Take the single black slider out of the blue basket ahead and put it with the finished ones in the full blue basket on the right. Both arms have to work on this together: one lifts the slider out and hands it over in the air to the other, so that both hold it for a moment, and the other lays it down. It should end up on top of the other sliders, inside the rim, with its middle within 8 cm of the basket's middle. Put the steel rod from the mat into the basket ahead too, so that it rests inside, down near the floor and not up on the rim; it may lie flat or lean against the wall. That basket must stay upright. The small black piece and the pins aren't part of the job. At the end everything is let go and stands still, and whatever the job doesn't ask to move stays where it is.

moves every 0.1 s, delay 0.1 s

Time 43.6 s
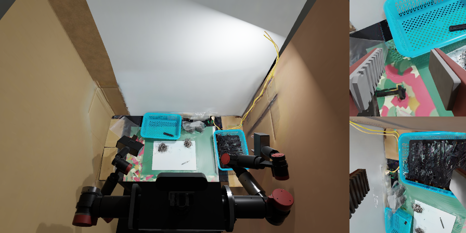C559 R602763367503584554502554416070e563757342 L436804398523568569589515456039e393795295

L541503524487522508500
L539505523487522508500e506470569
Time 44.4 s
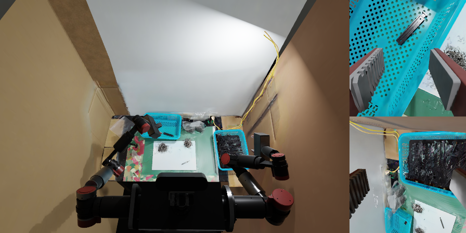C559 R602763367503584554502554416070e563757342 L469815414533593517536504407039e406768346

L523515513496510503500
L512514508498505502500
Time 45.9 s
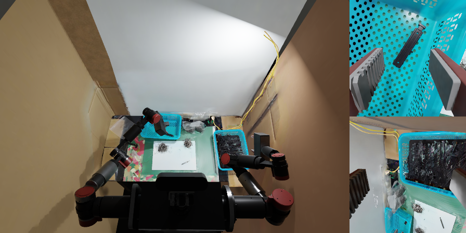C559 R602763367503584554502554416070e563757342 L477822418531595507522500402037e417757353

L497526505503510494500
L499535502504514492500
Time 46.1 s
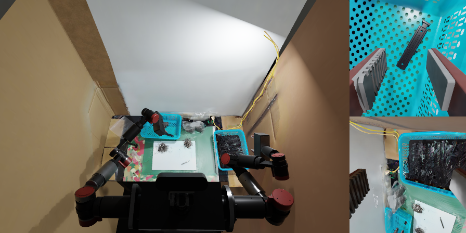C559 R602763367503584554502554416070e563757342 L477826420534594507516502401034e416758353

L499532500502508495500
L500523500
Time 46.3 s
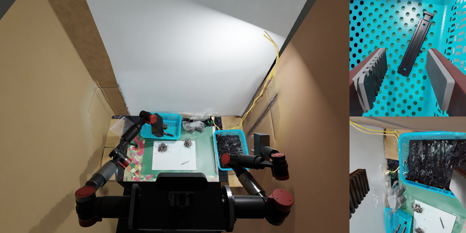C559 R602763367503584554502554416070e563757342 L476834420539592506507503400034e416759352

L501516500
L501509500
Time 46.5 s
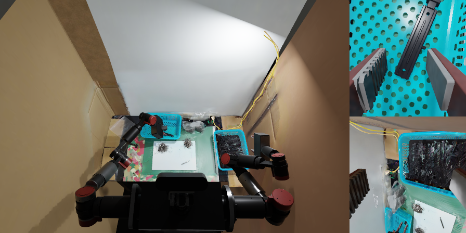C559 R602763367503584554502554416070e563757342 L476838420540591506506504400034e416759352

L501504500500500500478
L501502500500500500478
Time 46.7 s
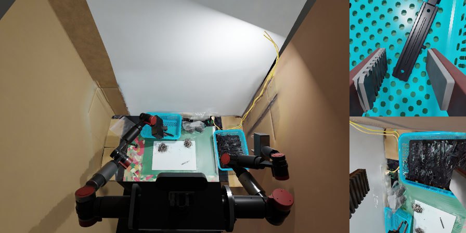C559 R602763367503584554502554416070e563757342 L477839420541591506507503400029e417759352

L498500500500500500487
L499499500500500500494
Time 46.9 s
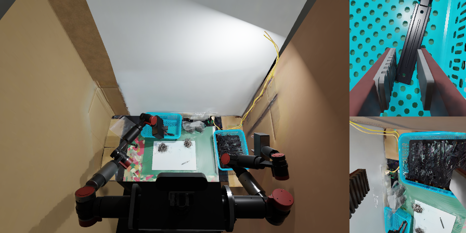C559 R602763367503584554502554416070e563757342 L477839420542591506507503400017e417759352

L499502499500500501495
hold
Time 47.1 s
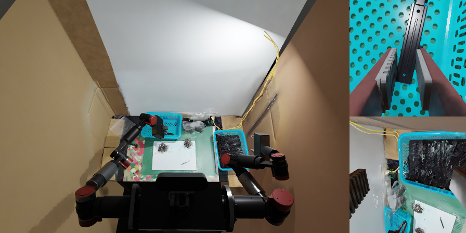C559 R602763367503584554502554416070e563757342 L477839420541591506507504400016e417759352

L499501500500500500506
hold
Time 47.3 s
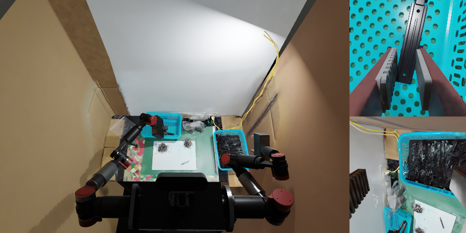C559 R602763367503584554502554416070e563757342 L477839420541591506507504400016e417759352

hold
L500499499500500500514
L500499499500500500511
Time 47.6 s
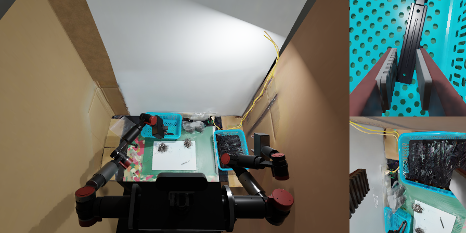C559 R602763367503584554502554416070e563757342 L477839420541591506507504400019e417759352

L500500499
L500500499
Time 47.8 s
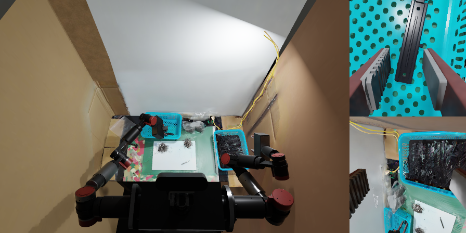C559 R602763367503584554502554416070e563757342 L477839420541591506507504400027e417760352

L500501498500500500493
L500501497500500500493
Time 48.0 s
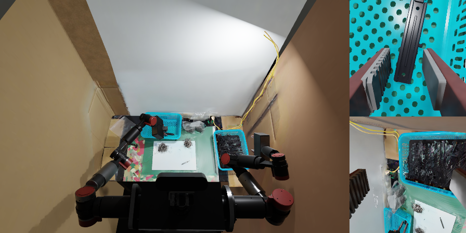C559 R602763367503584554502554416070e563757342 L477839420541591506507504400025e417760352

L499500498500500500488
L499500499500500500490
